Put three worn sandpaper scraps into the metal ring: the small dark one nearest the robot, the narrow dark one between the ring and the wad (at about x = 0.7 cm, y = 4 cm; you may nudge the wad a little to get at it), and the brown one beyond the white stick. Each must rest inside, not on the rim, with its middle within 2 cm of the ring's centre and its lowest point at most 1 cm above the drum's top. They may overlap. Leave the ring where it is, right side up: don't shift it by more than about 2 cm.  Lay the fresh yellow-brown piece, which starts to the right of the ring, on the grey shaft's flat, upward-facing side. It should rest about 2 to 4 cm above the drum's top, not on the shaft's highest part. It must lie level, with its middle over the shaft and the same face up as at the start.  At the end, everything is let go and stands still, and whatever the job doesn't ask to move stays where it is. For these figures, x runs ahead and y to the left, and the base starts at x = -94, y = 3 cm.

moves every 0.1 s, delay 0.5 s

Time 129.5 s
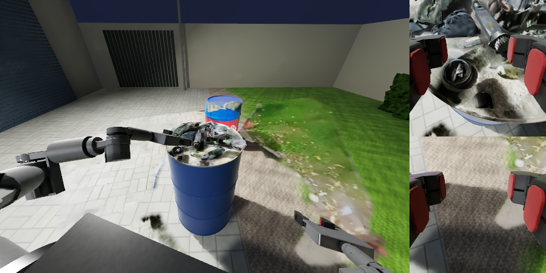C532 R648704354525567570595498468106e607638209 L464625433533562571591501458106e363578337 E518533

hold
L514501501500497503500
L528501502500494506500
L543500504500490508500e596510522
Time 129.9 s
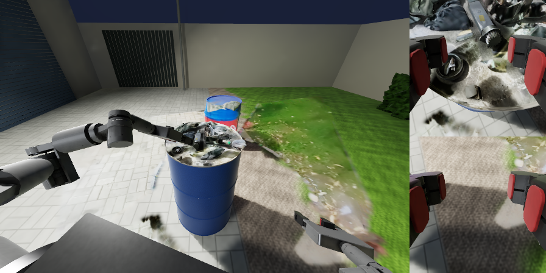C532 R648704355525567570595498468106e607638209 L466623430532567567590499457106e372574342 E518533

L555499504501488510500e618508513
L557501503500487511500
L558499503500488511500
L548497501501491508500e593485471
L533498501501493506500e570491467
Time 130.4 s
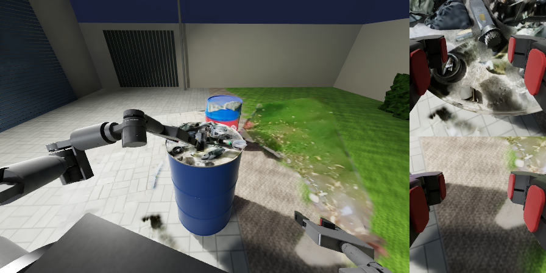C532 R648704354525567570595498468106e607638209 L473624432523569569593505464106e387573346 E518533

L519500499500497503500
L506499499
hold
hold
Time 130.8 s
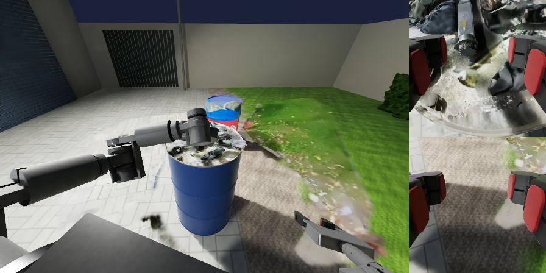C532 R648704354525567570595498468106e607638209 L496625434499571571596520481106e432570344 E518533

hold
hold
L492509498
L486518496
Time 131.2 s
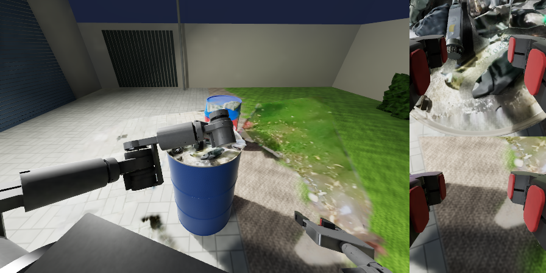C532 R648704354525567570595498468106e607638209 L504625433494570571596524485106e448568337 E518533

L482522496
L481522496e488538498
L489517497e497534493
L496514499
L501509500
L500507500
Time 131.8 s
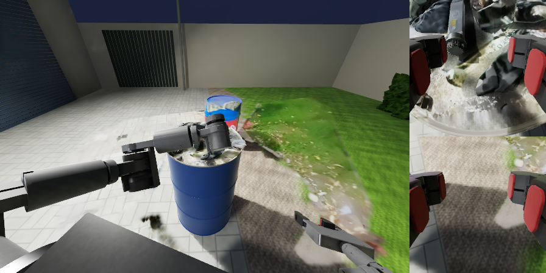C532 R648704354525567570595498468106e607638209 L500629432494570571596524485106e445573338 E518533

L500507500e502511495
L500505500e503511494
L500505499
L500504500
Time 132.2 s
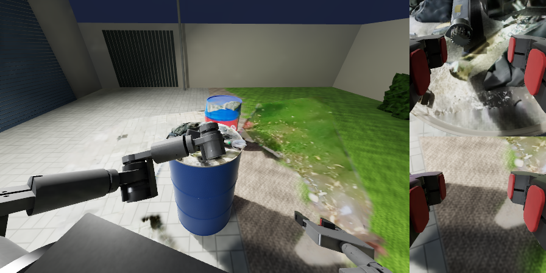C532 R648704354525567570595498468106e607638209 L495636432493570571596524486106e442583337 E518533

L496503500
L493502500
L491501501
L489501501
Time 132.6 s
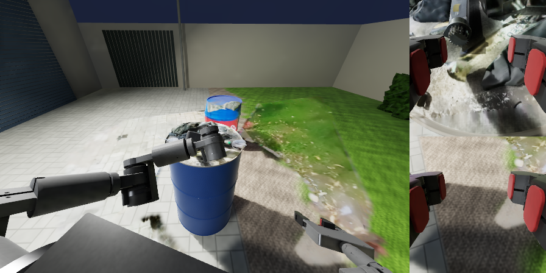C532 R648704354525567570595498468106e607638209 L496637432493570571596524486106e443586336 E518533

L488501500
L489501500
L494501500e498507498
L498499500e502504497
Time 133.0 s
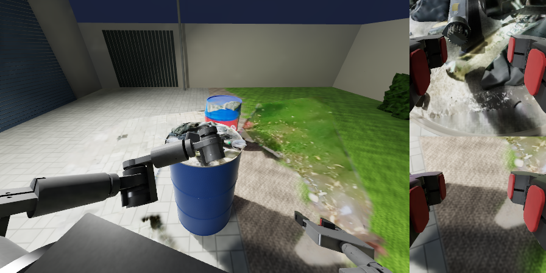C532 R648704354525567570595498468106e607638209 L495638432494569572596523485106e441587336 E518533

L498497500
L500496499
L500491500
L500486500
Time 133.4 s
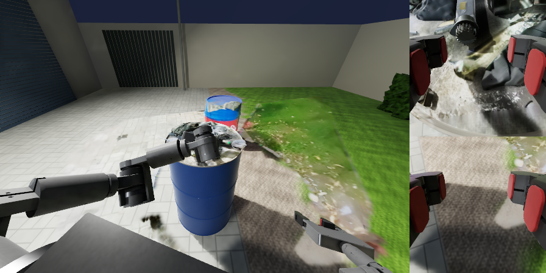C532 R648704354525567570595498468106e607638209 L491638433494569572596523486106e438589337 E518533

L488479496500505493500
L476476491499510486500
L468477491498511484500
L467478491498511484500
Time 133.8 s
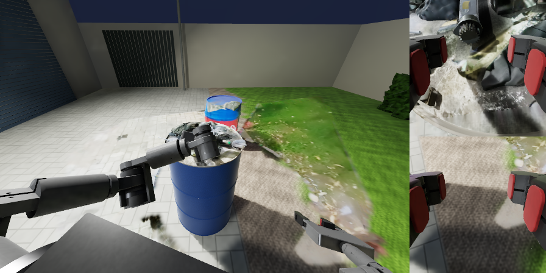C532 R648704354525567570595498468106e607638209 L490637432493570571596524485106e437590337 E518533

L482487495499506491500
L495499498
L501501499
hold
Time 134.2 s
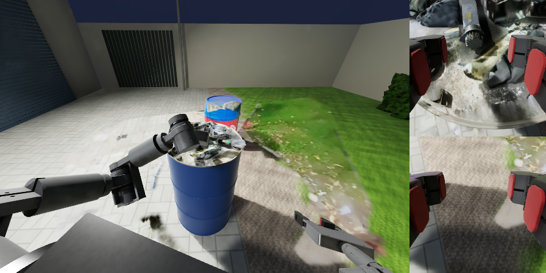C532 R648704354525567570595498468106e607638209 L484627430510570570596511476106e425594340 E518533

hold
hold
hold
hold
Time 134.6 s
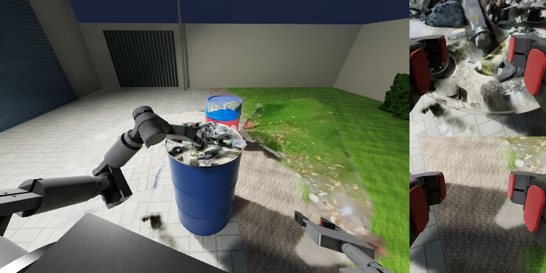C532 R648704354525567570595498468106e607638209 L477623428523570568595500469106e411598340 E518533

hold
hold
hold
hold
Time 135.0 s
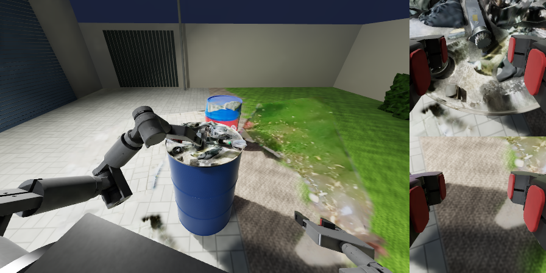C532 R648704354525567570595498468106e607638209 L477623428523570568595500469106e411598340 E518533

hold
hold
hold
hold
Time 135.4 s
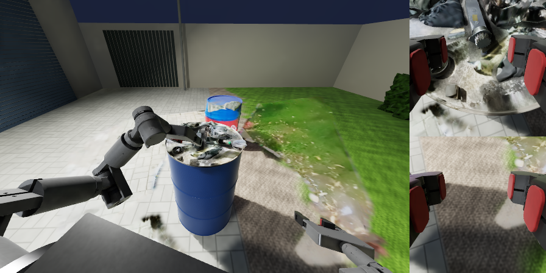C532 R648704354525567570595498468106e607638209 L477623428523570568595500469106e411598340 E518533

hold
hold
hold
hold
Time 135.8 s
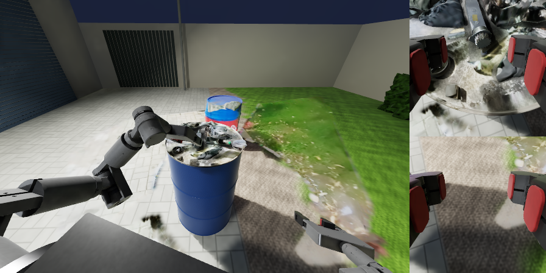C532 R648704354525567570595498468106e607638209 L477623428523570568595500469106e411598340 E518533

done
